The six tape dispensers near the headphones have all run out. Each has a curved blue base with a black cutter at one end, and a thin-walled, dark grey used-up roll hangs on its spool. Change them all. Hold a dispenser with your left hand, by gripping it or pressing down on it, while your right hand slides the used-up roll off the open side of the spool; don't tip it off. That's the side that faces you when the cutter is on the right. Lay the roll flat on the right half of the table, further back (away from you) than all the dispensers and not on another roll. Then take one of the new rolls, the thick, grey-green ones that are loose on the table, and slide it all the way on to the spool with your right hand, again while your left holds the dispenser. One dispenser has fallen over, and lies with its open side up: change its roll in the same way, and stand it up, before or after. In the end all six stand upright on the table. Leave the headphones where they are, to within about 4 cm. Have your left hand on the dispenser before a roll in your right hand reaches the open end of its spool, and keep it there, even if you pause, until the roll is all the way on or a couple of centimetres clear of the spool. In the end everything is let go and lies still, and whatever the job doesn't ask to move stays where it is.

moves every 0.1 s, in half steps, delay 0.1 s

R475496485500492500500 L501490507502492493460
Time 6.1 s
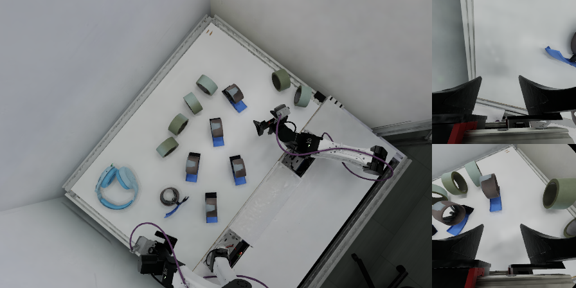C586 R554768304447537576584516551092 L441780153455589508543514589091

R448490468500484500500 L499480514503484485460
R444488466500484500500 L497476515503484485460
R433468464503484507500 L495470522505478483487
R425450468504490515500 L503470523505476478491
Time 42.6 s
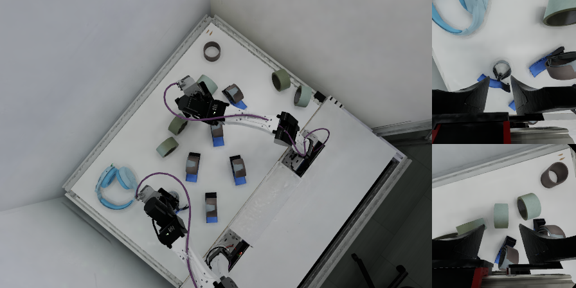C586 R476758318459570558581499558087 L444764209456583533565504576051

L498472504492510493539
L502466506482516484529
L502468509475520479500
L508492501467524472500
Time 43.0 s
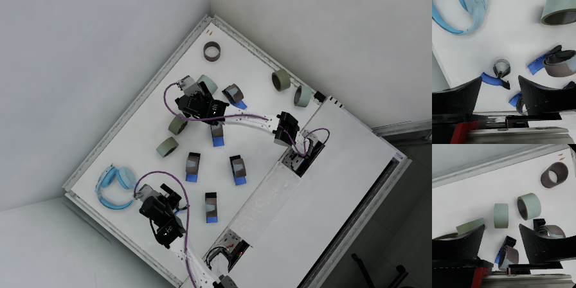C586 R476758318459570558581499558087 L444760210459586531567505574089

L517512489462526466500
L521528485461528465500
L519536485463528463500
L517544486463528463500
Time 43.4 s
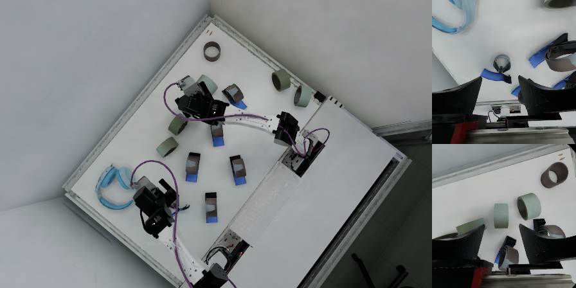C586 R476758318459570558581499558087 L444762211474594520574506567089

L516548487464526465500
L513534487476520473500
L513530487478520476500
L511524491482518478500
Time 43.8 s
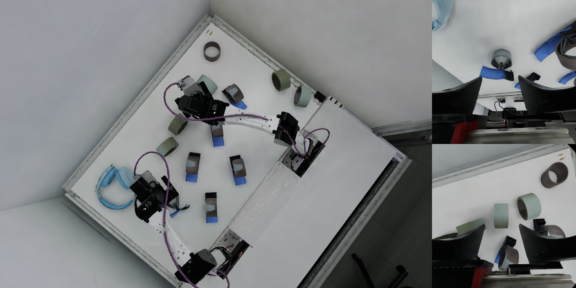C586 R476758318459570558581499558087 L445769209489599505580505560089

L505524496484518480500
L504526499485516481500
L507518497489512486500
L507510497491512486500
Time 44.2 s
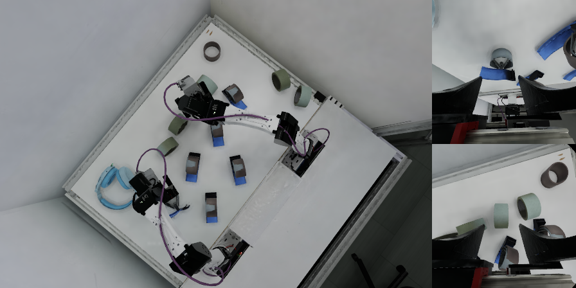C586 R476758318459570558581499558087 L445774209496600498583504556089

L506508498493512488500
L504512499493512488500
L504518499491512486500
L506518498490512488500
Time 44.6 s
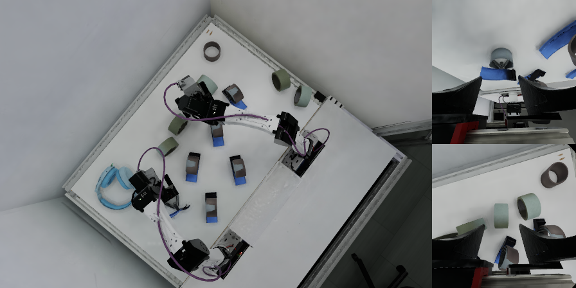C586 R476758318459570558581499558087 L446776209500600495584503553089

L504510499493510488500
L504504499495508491500
L503498497497508493500
L503498497498506494500
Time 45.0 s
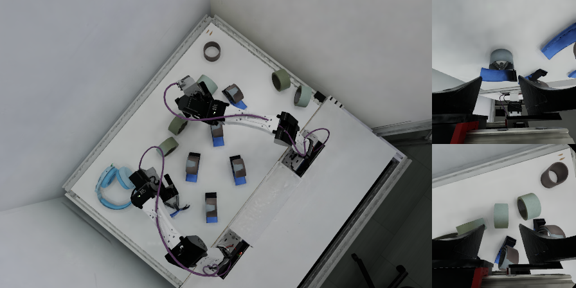C586 R476758318459570558581499558087 L446778209502600492585502552089

L504498499498506494500
L504498499498506494500
L504500499499506496500
L503500497499504496500
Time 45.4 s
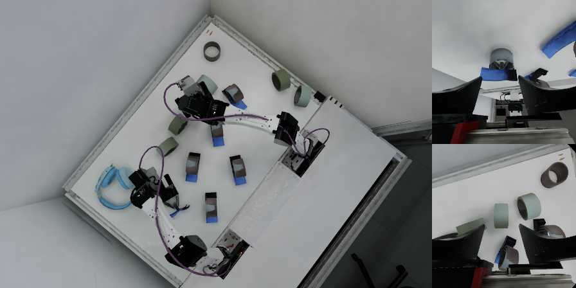C586 R476758318459570558581499558087 L446777209503600492586502551089

L503500497
hold
hold
hold
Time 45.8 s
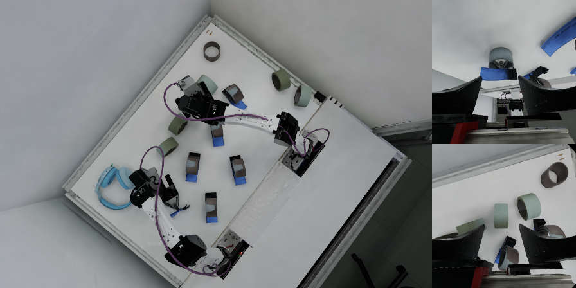C586 R476758318459570558581499558087 L446777208505599491587500549089

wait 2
L506520498497500497500
L512534496498502494500
L513538494497502493500
L511534494496502495500
L507522497
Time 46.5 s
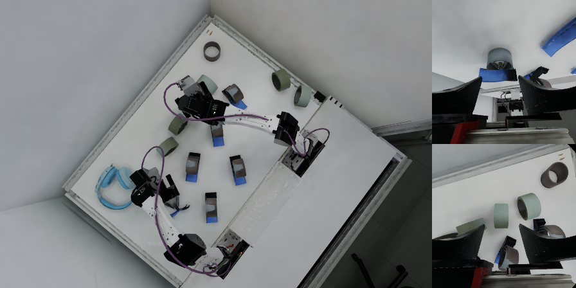C586 R476758318459570558581499558087 L447780208507599490587499549089

L503514497
L503512497
L503510497
L506510498
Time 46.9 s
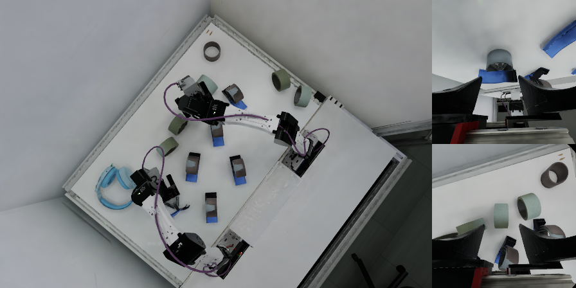C586 R476758318459570558581499558087 L447781208508599489587499549089

L505520496
L503526497
L500528500
L498520504
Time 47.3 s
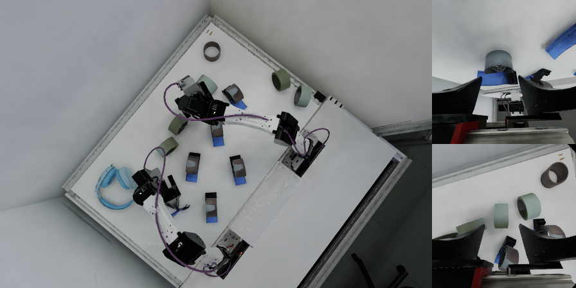C586 R476758318459570558581499558087 L448784207509599488587498549089

L497518505
L498518504
L498522501
L502524499
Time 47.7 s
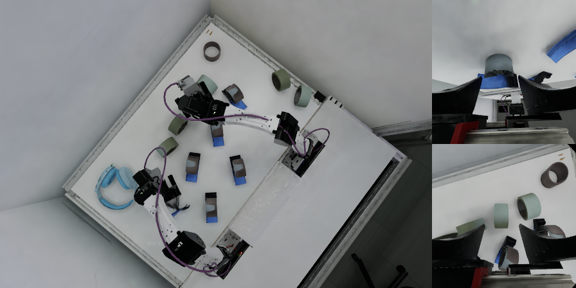C586 R476758318459570558581499558087 L448786207508599489587499549089

L500524500
L500518500
L500512503
L498506501
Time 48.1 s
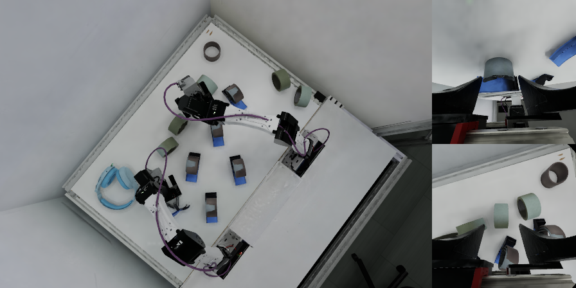C586 R476758318459570558581499558087 L448789207508599489587498549089

L500504500
hold
L500504500500500500461
L500504500500500500461
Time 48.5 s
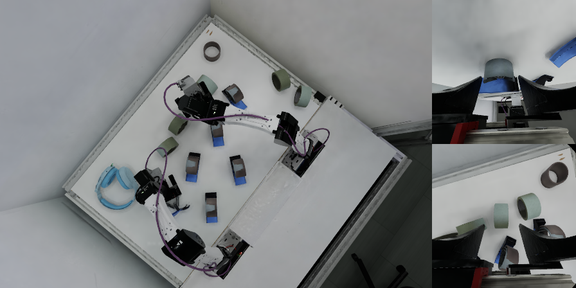C586 R476758318459570558581499558087 L448789207507599489587499549085

L500502500500500500471
L500502500499500498482
L500502500499500498482
L500502500500500500482
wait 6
L498464501503500503490
L495426504508500507490
L495410504513498513490
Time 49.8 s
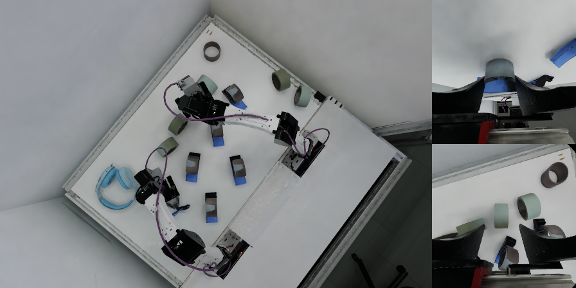C586 R476758318459570558581499558087 L448789207507599489587499549069

L494396505519496518490
L493384508531492529490
L492382506539488535490
L492392506541484538490
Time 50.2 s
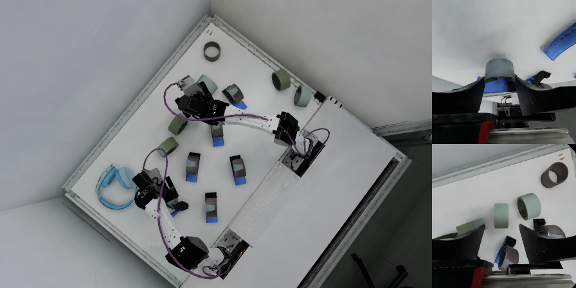C586 R476758318459570558581499558087 L448780207501600496587501549069

L484400515547480542490
L475410523550478542490
L472416525551478544490
L467418529552478545490
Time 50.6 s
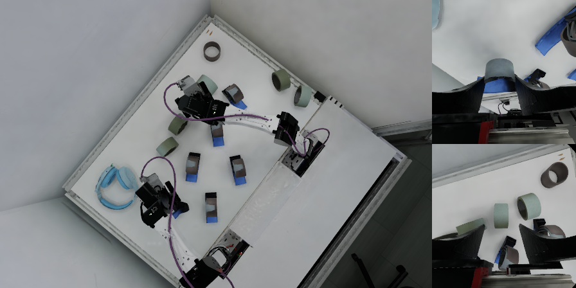C586 R476758318459570558581499558087 L449770207486598513584505553069

L462420533553478547490
L458422534555476548490
L452424536556474550490
L449430536559474550490
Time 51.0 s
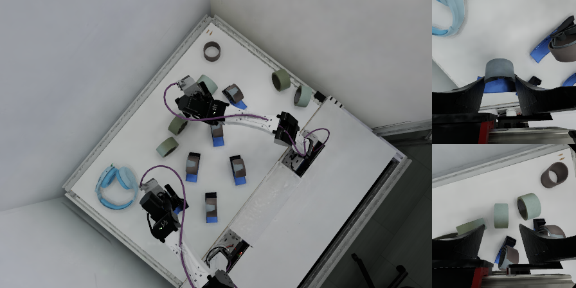C586 R476758318459570558581499558087 L448765208471591529580507560069

L446430538560474552490
L443434541561476553490
L440434543562476555490
L440438546564476556490
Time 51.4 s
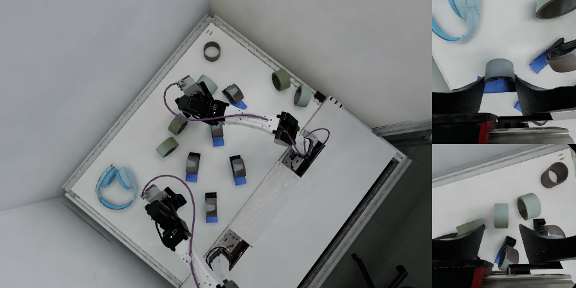C586 R476758318459570558581499558087 L446765209455579541574507567069

L440438546565476558490
L438456545564476556490
L440468543560476552490
L440458541554478544490
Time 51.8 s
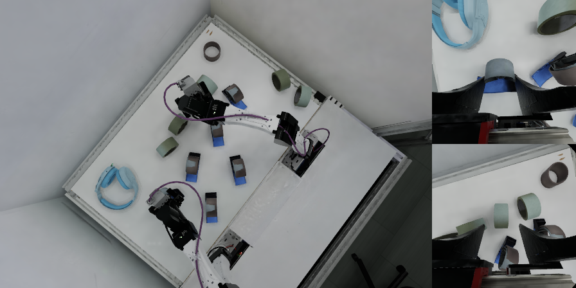C586 R476758318459570558581499558087 L443771211441563550568507573069

L443456541556478547490
L451460535555480546490
L460462524550482539490
L471472515540484530490
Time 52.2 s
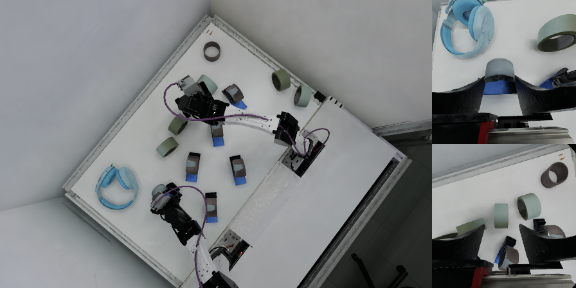C586 R476758318459570558581499558087 L439773215428542556563504578070

L479480509532486523490
L484486505525488518490
L487490500519490513490
L490498498513492507490
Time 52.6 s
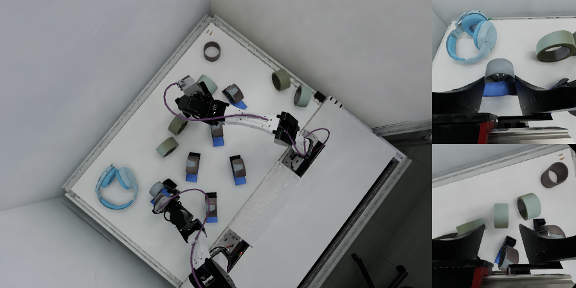C586 R476758318459570558581499558087 L437774216423527557560502580070

L493504495510492502490
L496510495508492501490
L498514494506494498490
L499512493503494497490
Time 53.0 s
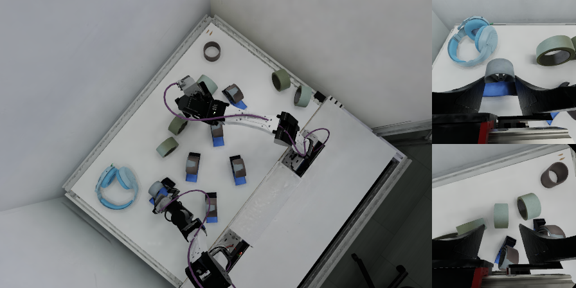C586 R476758318459570558581499558087 L436774217421522557559501581070

L501514492501494494490
L502514490499494493490
L502514490499494493490
L502514490499496493490
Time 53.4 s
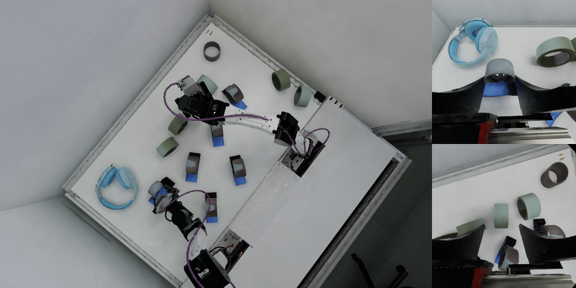C586 R476758318459570558581499558087 L435774217421520557559501581070

L502514490499496493490
L502514490499496493490
L502514490499496493490
L504514492499496493490
L504514492498498494490
L505514493
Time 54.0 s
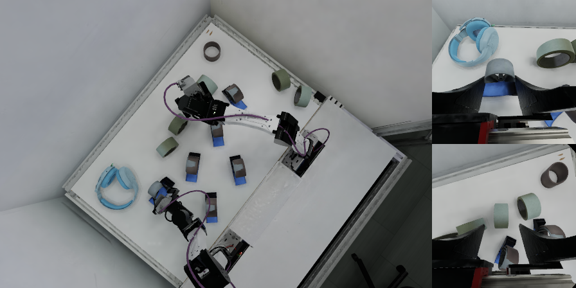C586 R476758318459570558581499558087 L435773217420520556557499582070

L505514493
L505514493
L511504494499500498490
L517496492
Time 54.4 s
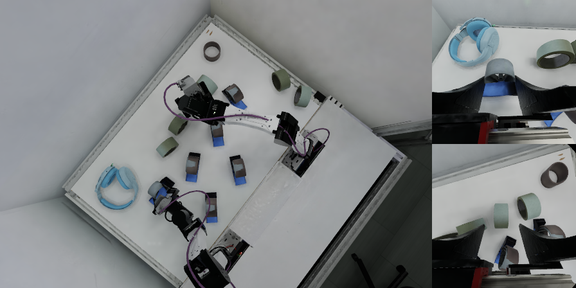C586 R476758318459570558581499558087 L435773217420520556557498582070

L521496491
L524498491
L516508495
L510516497496502498490
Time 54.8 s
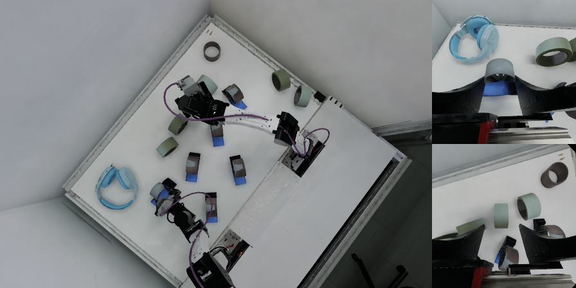C586 R476758318459570558581499558087 L438773215420521556556497583070

L507514499
L506514501494502499490
L506514501493502498523
L506514501493502498523
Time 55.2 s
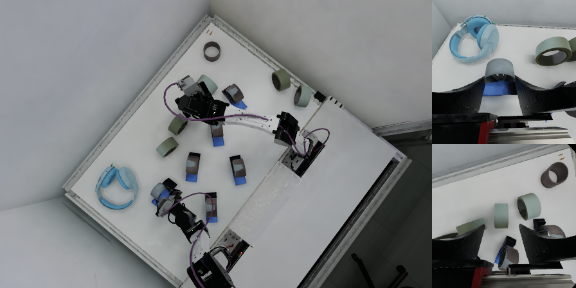C586 R476758318459570558581499558087 L438774215419521556556497583070

L504512502494502499521
L491472515508502509500
L483448524515502516500
L483446524515502516500
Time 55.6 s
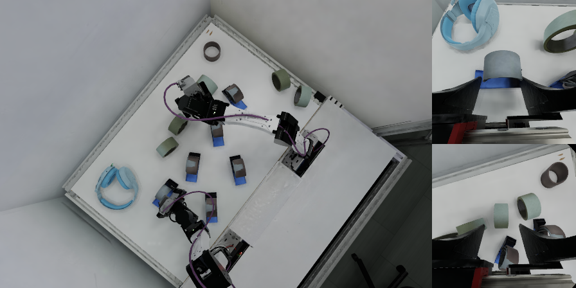C586 R476758318459570558581499558087 L441782212422533553556501583091

L482446522515502516500
L484450521514502514500
L487458516513502513500
L512452496510500512500
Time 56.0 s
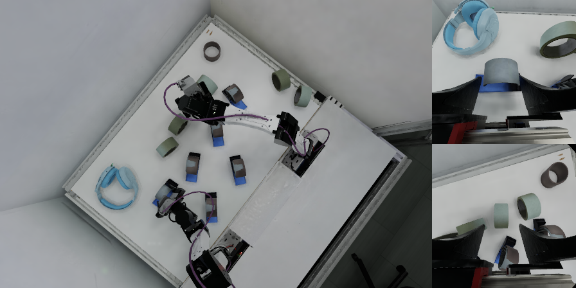C586 R476758318459570558581499558087 L440779214421527555556499583091

L536444478510500512500
L555456463508500504500
L561484448502496493500
L547512444496490473500
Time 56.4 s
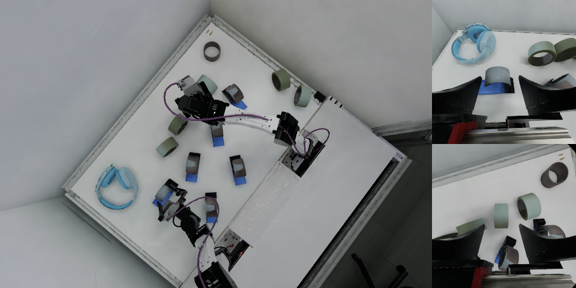C586 R476758318459570558581499558087 L444766214420514559559495581091

L540530442493486454500
L526528446492482439500
L514524450491478432500
L500524456489476429500
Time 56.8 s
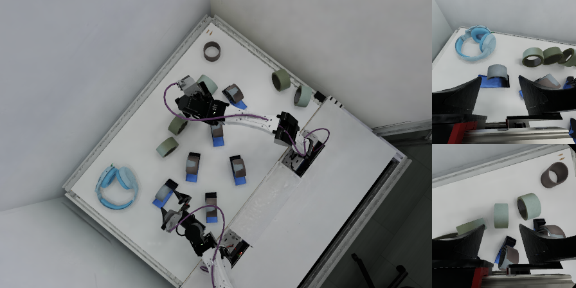C586 R476758318459570558581499558087 L449757209420517558555484582091

L498534453488474428500
L503558456485478430500
L508568462484482436500
L510572468485484440500
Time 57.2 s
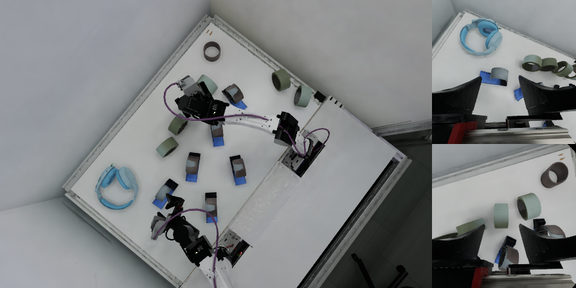C586 R476758318459570558581499558087 L444751206420534549540471587091

L509570472486486444500
L503552472490480444500
L495534471495476443500
L489526470498472440500
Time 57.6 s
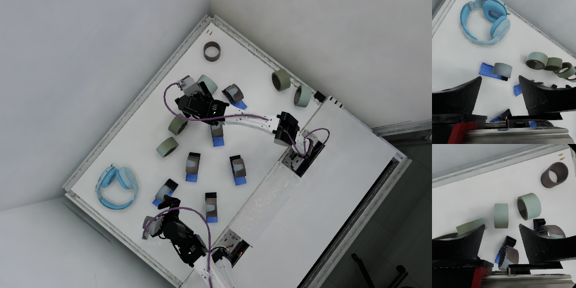C586 R476758318459570558581499558087 L443755204425551542528467590091

L489528470500470436500
L495540468498470434500
L500548469499470432500
L503550469499470432500
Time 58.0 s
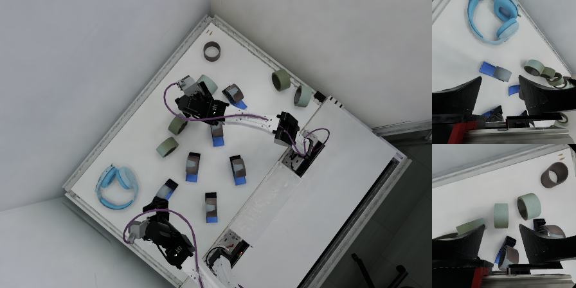C586 R476758318459570558581499558087 L436752202432564535508460591091

L505550471500468430500
L506550472501468432500
L509550472501468432500
L511554473501468432500
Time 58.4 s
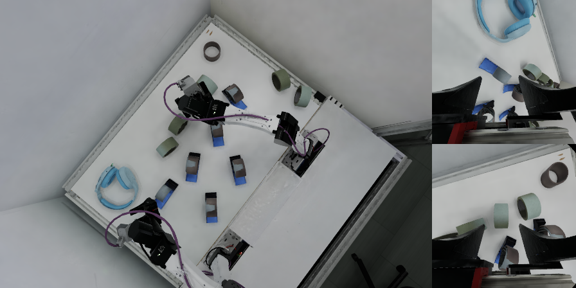C586 R476758318459570558581499558087 L431755200444578529487458590091

L513554474501466432500
L517558476503466431500
L520560476503466431500
L522564477503466431500
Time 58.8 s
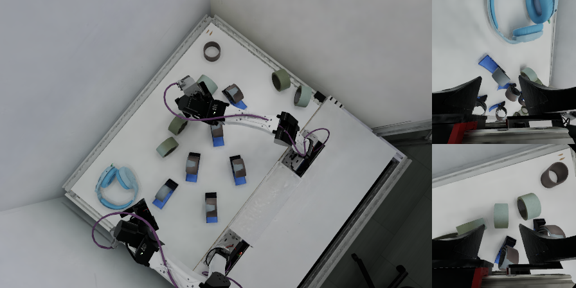C586 R476758318459570558581499558087 L427759199460588525465460585091

L524566478504466432500
L528570480503466431500
L529572482503464431500
L531574485503464431500
